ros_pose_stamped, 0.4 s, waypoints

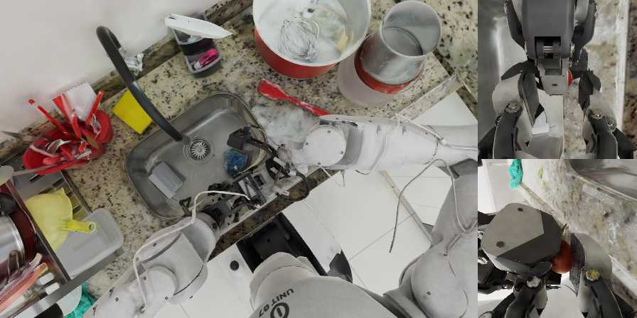R 327 -42 321, 9 87 -48, 12 -49 -87, 15. L 323 -42 333, 11 -58 -81, -99 2 -16, 37. Camera 355 -72 937, 5 -3 -100, -56 -83 0
right_pose: {position: {x: 0.3274, y: -0.0421, z: 0.3208}, orientation: {x: -0.859, y: -0.027, z: -0.070, w: 0.506}}
right_gripper: {position: 0.0152}
left_pose: {position: {x: 0.3230, y: -0.0420, z: 0.3329}, orientation: {x: 0.647, y: -0.697, z: 0.264, w: 0.164}}
left_gripper: {position: 0.0365}

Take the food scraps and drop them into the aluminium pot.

right_pose: {position: {x: 0.3252, y: -0.0610, z: 0.3328}, orientation: {x: -0.857, y: -0.030, z: -0.072, w: 0.509}}
right_gripper: {position: 0.0092}
left_pose: {position: {x: 0.3220, y: -0.0054, z: 0.3359}, orientation: {x: 0.669, y: -0.680, z: 0.253, w: 0.159}}
left_gripper: {position: 0.0550}
